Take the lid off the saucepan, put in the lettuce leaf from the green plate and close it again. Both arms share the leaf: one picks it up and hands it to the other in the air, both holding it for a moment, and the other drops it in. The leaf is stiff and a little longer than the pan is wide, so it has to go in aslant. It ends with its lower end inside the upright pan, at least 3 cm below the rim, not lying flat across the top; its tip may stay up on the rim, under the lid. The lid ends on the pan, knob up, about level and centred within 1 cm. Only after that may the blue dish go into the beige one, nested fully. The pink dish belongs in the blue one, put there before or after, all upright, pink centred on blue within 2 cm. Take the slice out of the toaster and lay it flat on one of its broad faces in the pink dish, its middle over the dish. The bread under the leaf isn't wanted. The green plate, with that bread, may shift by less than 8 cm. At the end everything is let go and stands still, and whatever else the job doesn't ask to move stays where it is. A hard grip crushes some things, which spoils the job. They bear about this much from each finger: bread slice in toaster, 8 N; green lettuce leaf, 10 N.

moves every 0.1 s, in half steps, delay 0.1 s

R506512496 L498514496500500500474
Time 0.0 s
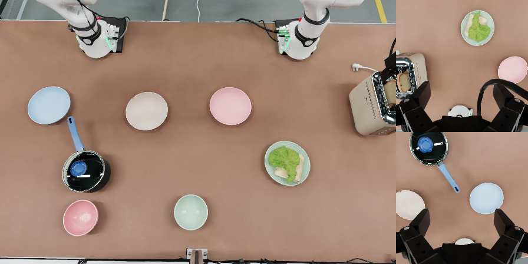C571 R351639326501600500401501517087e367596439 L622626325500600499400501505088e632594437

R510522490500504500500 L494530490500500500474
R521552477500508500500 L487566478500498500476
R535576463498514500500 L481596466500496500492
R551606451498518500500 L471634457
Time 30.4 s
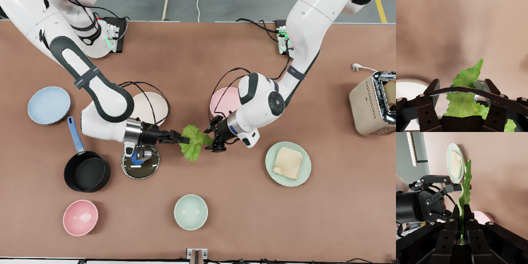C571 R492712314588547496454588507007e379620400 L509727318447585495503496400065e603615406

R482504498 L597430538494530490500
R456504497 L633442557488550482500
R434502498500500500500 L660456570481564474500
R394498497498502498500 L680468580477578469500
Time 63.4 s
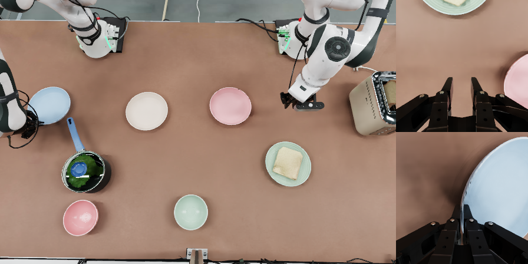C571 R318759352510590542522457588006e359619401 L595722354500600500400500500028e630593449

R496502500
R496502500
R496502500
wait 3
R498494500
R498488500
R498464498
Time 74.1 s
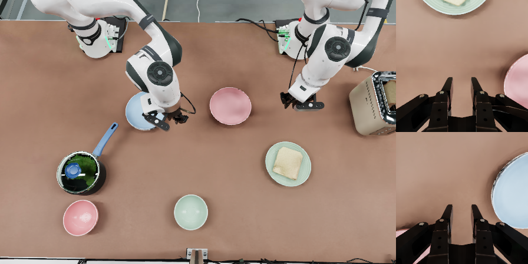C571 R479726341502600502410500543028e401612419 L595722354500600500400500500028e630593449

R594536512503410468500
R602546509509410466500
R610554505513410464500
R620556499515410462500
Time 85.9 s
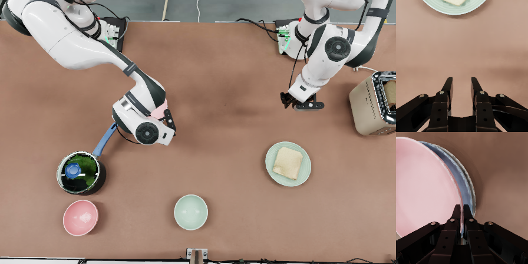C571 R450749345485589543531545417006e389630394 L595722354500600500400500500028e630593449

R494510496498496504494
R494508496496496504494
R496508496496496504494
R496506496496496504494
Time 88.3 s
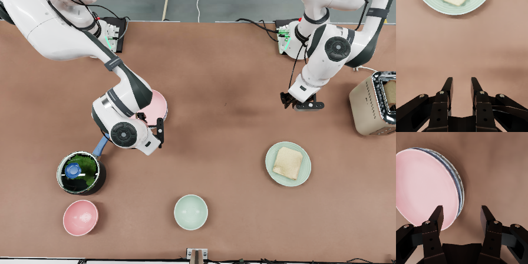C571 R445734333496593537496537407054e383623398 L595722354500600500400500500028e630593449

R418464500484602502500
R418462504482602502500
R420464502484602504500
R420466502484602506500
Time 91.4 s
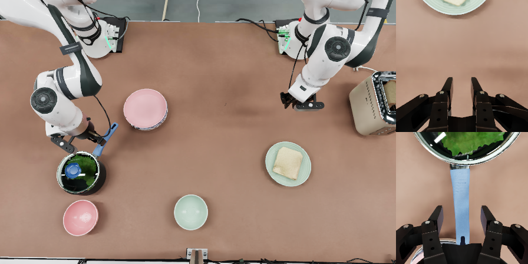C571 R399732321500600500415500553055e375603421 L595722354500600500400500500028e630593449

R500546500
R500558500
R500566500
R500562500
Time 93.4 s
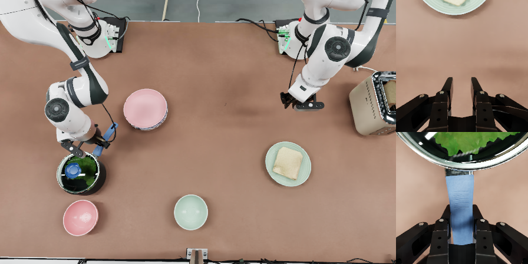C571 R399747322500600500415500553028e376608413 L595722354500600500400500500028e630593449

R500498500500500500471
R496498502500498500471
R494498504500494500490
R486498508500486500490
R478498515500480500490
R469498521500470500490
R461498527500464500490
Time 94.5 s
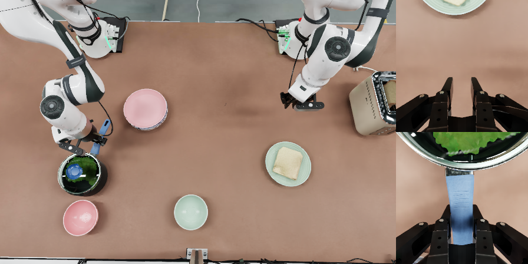C571 R394747324499600500406499534028e374607415 L595722354500600500400500500028e630593449

R449498527500460498490
R449498525500460498490
R449498521500460498490
R448498517500460498490
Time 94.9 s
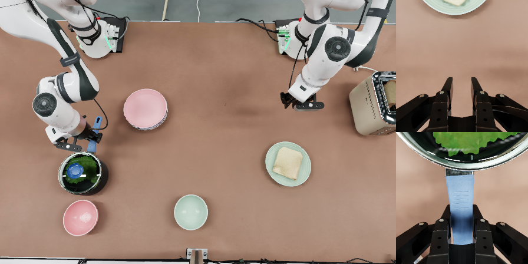C571 R388747327500600500401499516028e372606416 L595722354500600500400500500028e630593449

R446498513500460498490
R448498511500460498490
R448498507498460498490
R450498505498460498490
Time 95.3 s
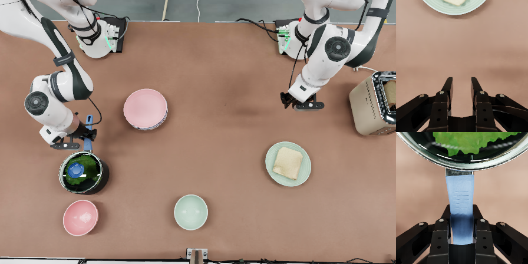C571 R382747328500600501400500498028e370605418 L595722354500600500400500500028e630593449

R450498503498460498490
R450498499498460498490
R452498497498462498490
R454498495498462498490
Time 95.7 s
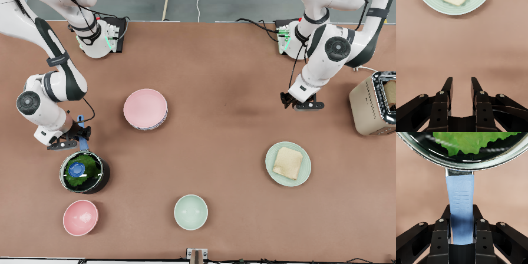C571 R376747328500600501402500480028e368605418 L595722354500600500400500500028e630593449

R464498495498468498490
R472498493500472498490
R486498494500478498490
R494498494500482498490
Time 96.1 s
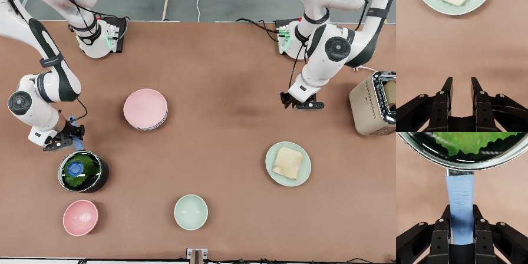C571 R370747328499600500405499468028e366605418 L595722354500600500400500500028e630593449

R498498494500486498490
R500498496500488498490
R502498496500490498490
R502498496500490498490
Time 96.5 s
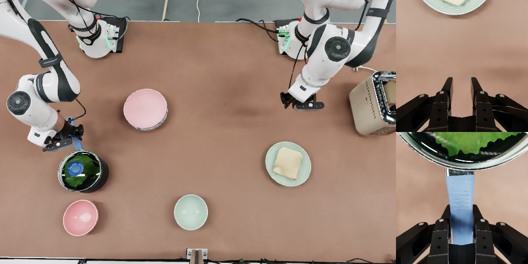C571 R369747328499600500406499465028e365605418 L595722354500600500400500500028e630593449

R504498496500492498490
R504498496
R506500496
R506500496
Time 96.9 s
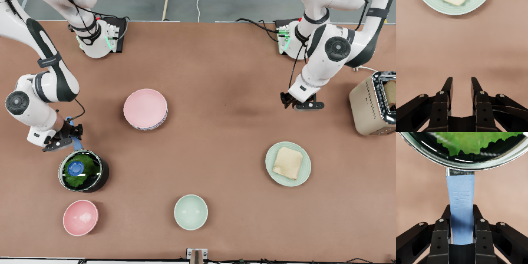C571 R369747328500600500408500462028e365605418 L595722354500600500400500500028e630593449

R506500496
R504500496
R502500496
hold
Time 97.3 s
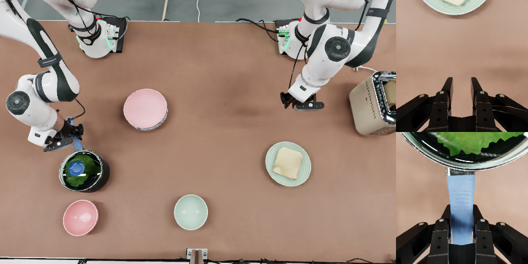C571 R369747328500600500408500461028e365605418 L595722354500600500400500500028e630593449

hold
R502500496500502500526 L514494498500500502518
R500500496500502500526 L528488495500500502518
R500500498500502500527 L566472490500500506517
R500500500500502500518 L600460486502500508500
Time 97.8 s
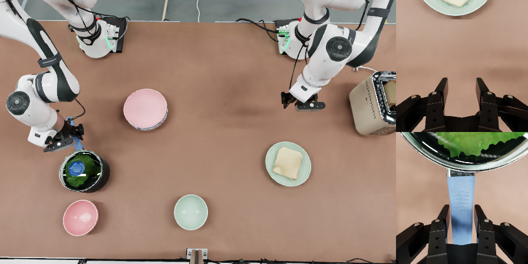C571 R370746327500600499408500461043e365605418 L597722353499600499400499500045e631593450

R496504506502502500505 L640444483502500512500
R496506510 L662432484502500516500
R496500510 L668424484502500520500
R496492508 L666420482502502520500
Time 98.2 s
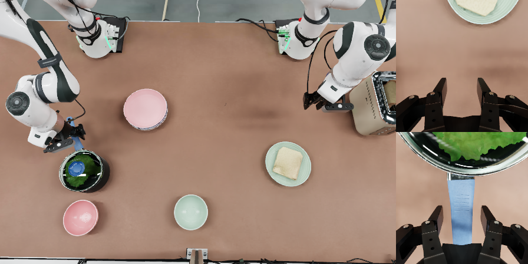C571 R370746326500600499408500461055e365605418 L618715349496600499400496500046e635592455

R496470506 L660420478502502520500
R496450504 L657422474504502520500
R496416504 L658432482505502522500
R498386508 L660442492505502522500
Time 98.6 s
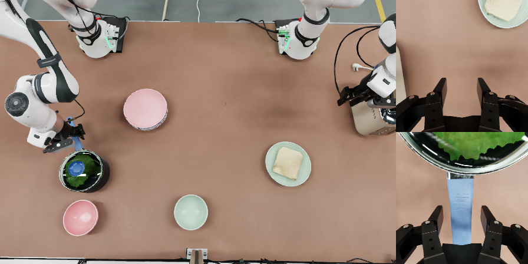C571 R370745326500600500408500461055e365604419 L644704348488599498401488501046e640593460

R488362514498508498500 L664458512505502522500
R479350523498514498500 L667472526505502522500
R453350533498528498500 L669482536507502522500
R429356542498542498500 L673488540507502522500
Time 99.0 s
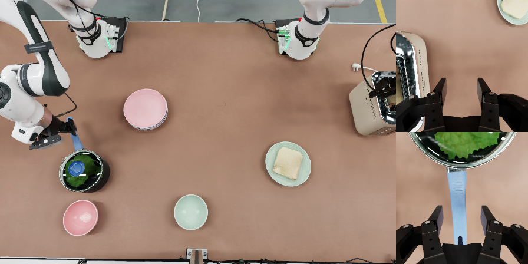C571 R368728326500600501406500465055e367600428 L670697353478598498402478501046e643593461

R399370551498560498500 L669490540506502520500
R381382557498572498500 L667494536506502520500
R381402557498576498500 L639504525506502516500
R387418555498576498500 L614516515506502514500
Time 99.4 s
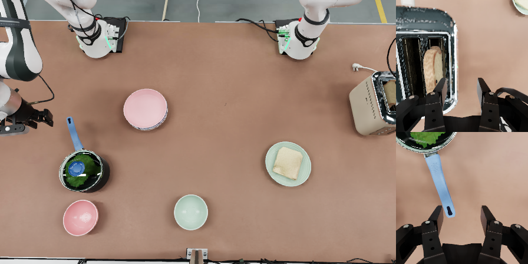C571 R353709331499600501400499490055e368596441 L694695363469595498405469502046e646593456

R415440544498562498500 L572526500506502510500
R439456536498550498500 L540532491506504508500
R471474523498534496500 L518524484506504506500
R490484514498522496500 L510514482
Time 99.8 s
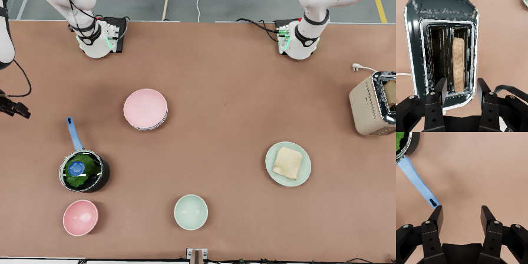C571 R338700337499600500402499519055e368594447 L705699367466594499406466501046e648594448

R500488510498514496500 L510504482
R504488510498510498500 L510498482
R504488510500508498500 L508496482
R502488508500506498500 L508496482
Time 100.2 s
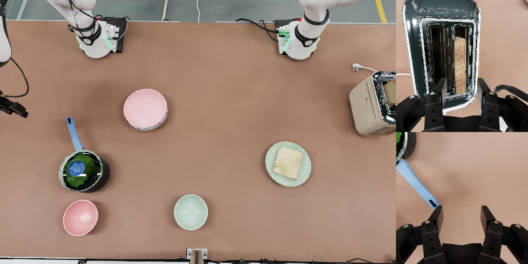C571 R338700338499600500403499524055e368594447 L705700366465594500406465502046e648594445

R502490508 L510500486
R500494504 L510502490
L508504496
L504502500
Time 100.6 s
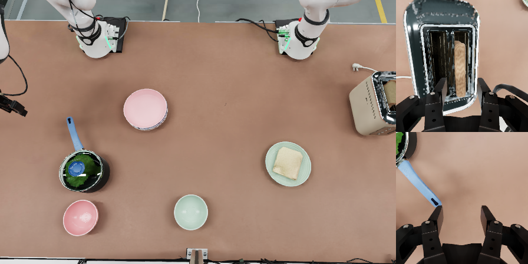C571 R338698338500600500403500526055e368594449 L705700364464593501407464502046e648595442

R500506502
R500506502 L498496504
R500506502 L496496504
R500506502 L496496502
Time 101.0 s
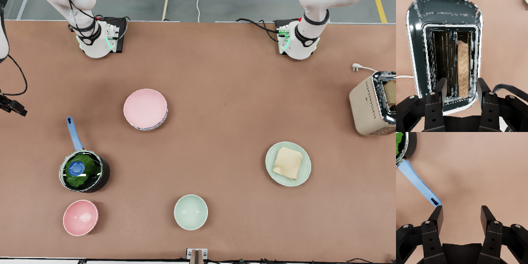C571 R338698338500600500403500526055e368594449 L706701364464593502407464502046e649595440

R500506500 L494496502
L494496500
L494496502
L494496502
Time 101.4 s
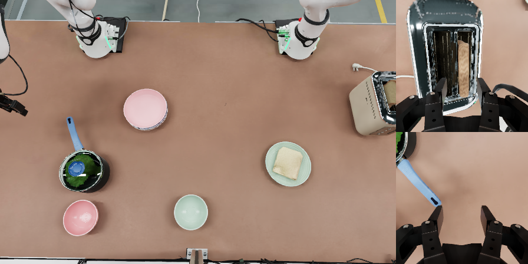C571 R338699339500600501404500526055e368594449 L707701364464593502407464502046e649595440

L494496502
L494496502
L494498502
L494502502
L496504502
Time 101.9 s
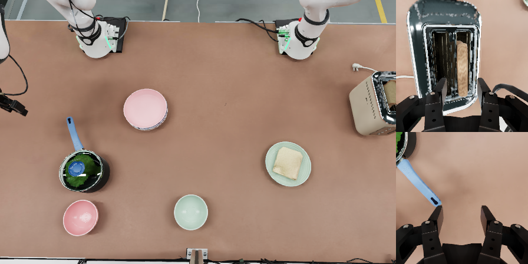C571 R338699339500600501404500526055e368594449 L706700364464593501407464502046e649595441

L496506502
L498504500
hold
hold
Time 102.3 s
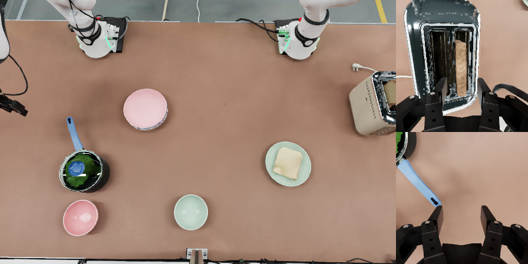C571 R338699339500600500403500526055e368594449 L706700364463593501407463502046e649595441

hold
hold
hold
hold
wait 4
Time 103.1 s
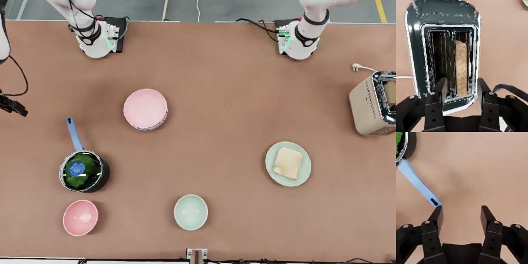C571 R338699338500600500403500526055e368594449 L706700364463593501407463502046e649595441

hold
L498508502500498498492
L496514502500498498492
L488528502500500500492
L484540504
L478552503
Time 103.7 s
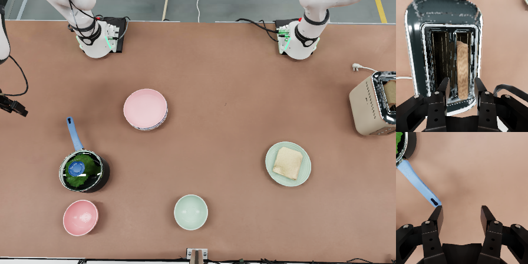C571 R338699338500600500403500526055e368594449 L705703364464593501407464502038e648595442

L476560501
L478558499
L480554496
L486542494
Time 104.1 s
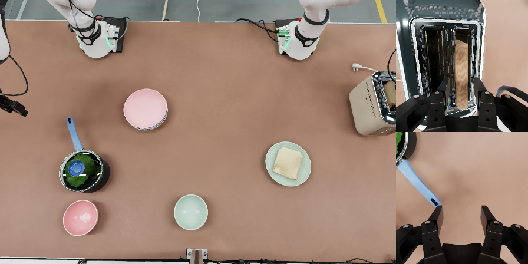C571 R338699338500600500403500526055e368594449 L702710365465593501407465501038e648595441

L492534494
L500522494
L504516492
L506512492
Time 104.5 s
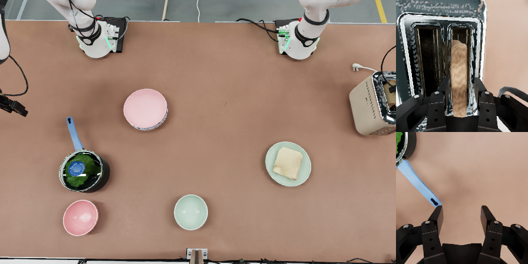C571 R338699338500600500403500526055e368594449 L700714366464593501407464501038e648595441

L506512492
L506512492
L506512492
L506512494
L508510496
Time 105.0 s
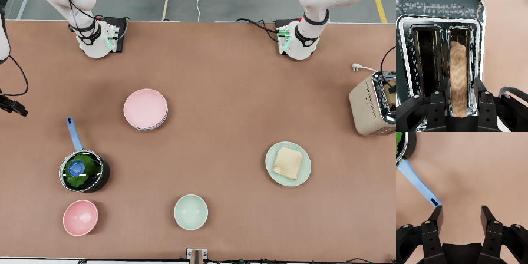C571 R338699338500600500403500526055e368594449 L700714365464593500407464502038e648595441

L508506498502500500478
L508498498502500498478
L506496498500500500479
L506496498
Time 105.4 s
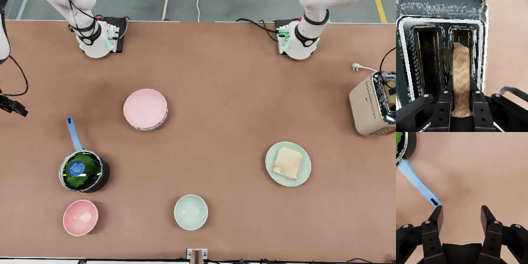C571 R338699338500600500403500526055e368594449 L700716365464593501407464502018e648595439

L504496500
L502496500
L502496500
L502496500
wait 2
L500494502
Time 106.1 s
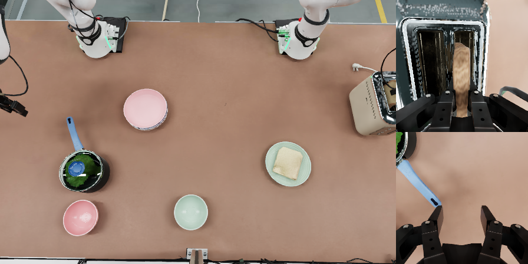C571 R338699338500600500403500526055e368594449 L701715364464593500407464502016e648595439

L500490502
L500478502
L502466502
L504444502
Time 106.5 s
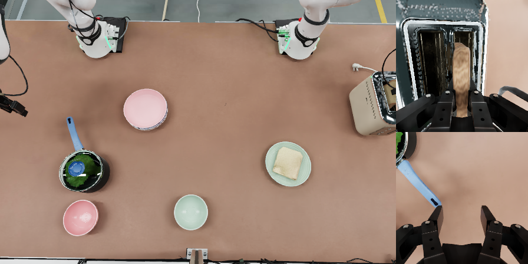C571 R338699338500600500403500526055e368594449 L701714364463593500407463502016e648595439

L504424504
L506404506
L508388510
L508392516502496494500
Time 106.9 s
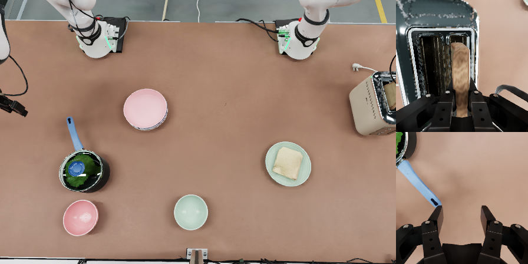C571 R338699338500600500403500526055e368594449 L702706362462592500408462503016e648595440

L506404518502496494500
L502430520502496496500
L497454522
L497476522504498496500
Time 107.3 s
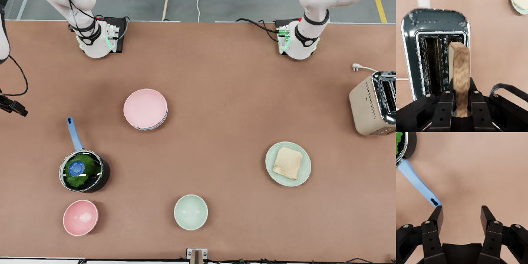C571 R338699338500600500403500526055e368594449 L703693362463593499407463503016e648594445

L497488522506498496500
L495490522506498496500
L494490520506498496500
L494490520504498496500
L494490518504498496500
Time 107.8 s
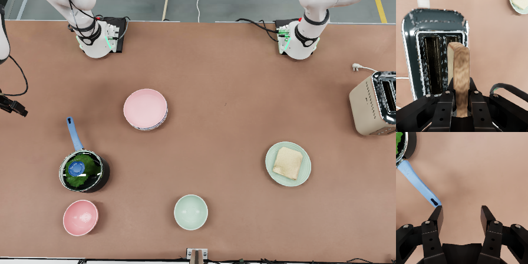C571 R338699338500600500403500526055e368594449 L704692362463593499407463503016e648594445

L492490514
L490492510
L490496508
L492502506
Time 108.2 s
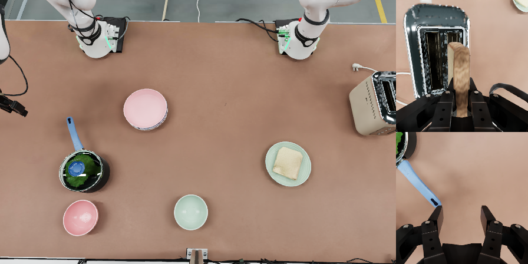C571 R338699338500600500403500526055e368594449 L704690364464593501407464502016e648594447

L494508506
L498508502
L502506500
L504504496
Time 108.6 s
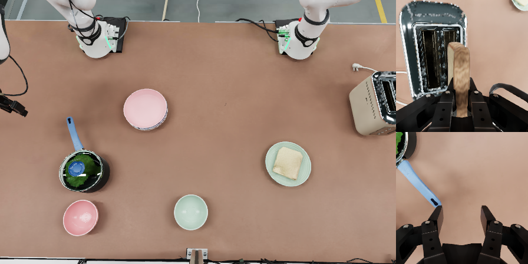C571 R338699338500600500403500526055e368594449 L702690365464593501407464502016e647594449

L506502494
L506502494
L504502496
L502502498
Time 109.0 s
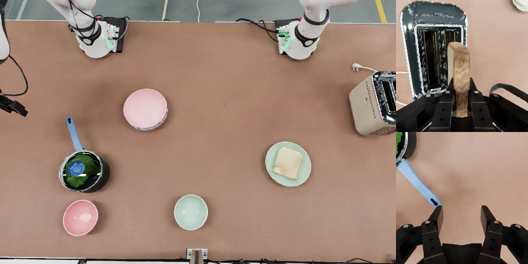C571 R338699338500600500403500526055e368594449 L703690365464593501407464502016e647594449

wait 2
L488502490500504498500
L474500483500508496500
L439500463498516492500
L409498448496522486500
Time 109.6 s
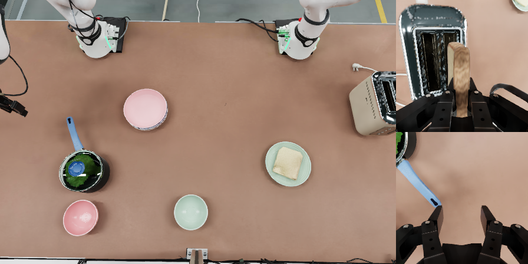C571 R338699338500600500403500526055e368594449 L701691363465594501406465504016e647594449

L372496431496530482500
L346492420493536478500
L334490416493540476500
L334492416491540476500
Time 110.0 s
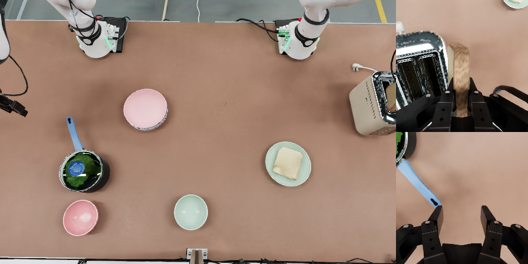C571 R338699338500600500403500526055e368594449 L683690351474597504406474520016e644593450

L338494418491540476500
L344498418493540476500
L344502432493540478500
L343504442493538478500
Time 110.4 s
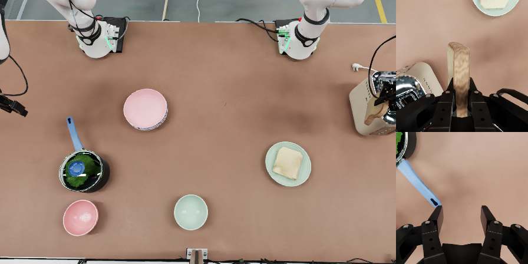C571 R338699338500600500403500526055e368594449 L657689338487599503410487542016e640593451

L341514468492536480500
L338520490490536480500
L334526518488534482500
L331524538488534484500
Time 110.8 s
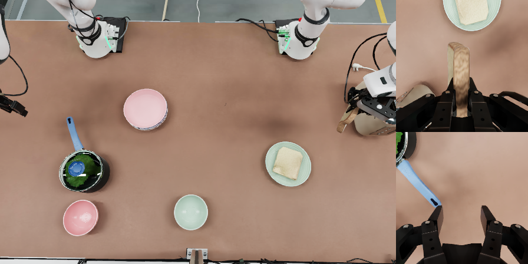C571 R338699338500600500403500526055e368594449 L631690332498600499420499560016e636593450

L329520552486534486500
L331516558484534486500
L331516558484532486500
L331516558484532486500
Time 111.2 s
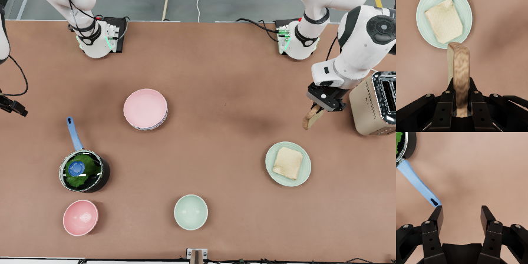C571 R338699338500600500403500526055e368594449 L603694338505599491433510573016e634592454

L331518554484532486500
L331520550484534486500
L331526544482536488500
L327532538482536490500
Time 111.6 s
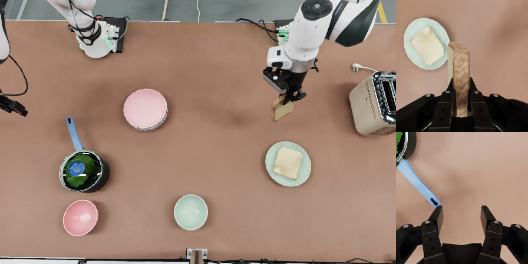C571 R338699338500600500403500526055e368594449 L576695347510597479449523583016e631592457

L323546532480538494500
L321554528480540496500
L317560527478542499500
L315562525478542501500
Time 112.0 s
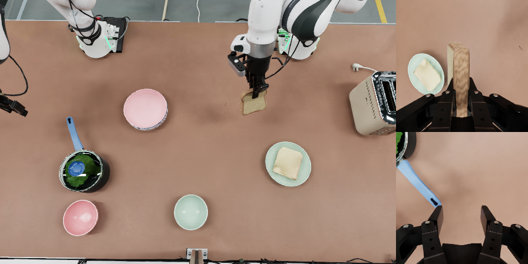C571 R338699338500600500403500526055e368594449 L550700354507593464469536588016e626593454

L309560523478544503500
L304560521478544503500
L300560519478544503500
L298560519478542503500
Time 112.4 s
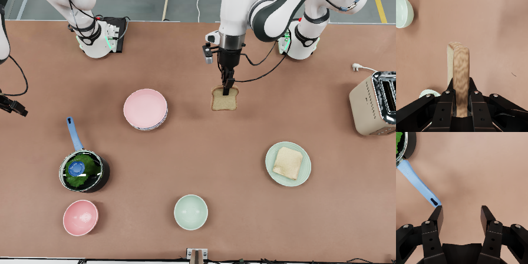C571 R338699338500600500403500526055e368594449 L524707361496586449491550586016e618595445

L294562519478542503500
L294564519476542503500
L294566517476542503500
L296566513474540503500
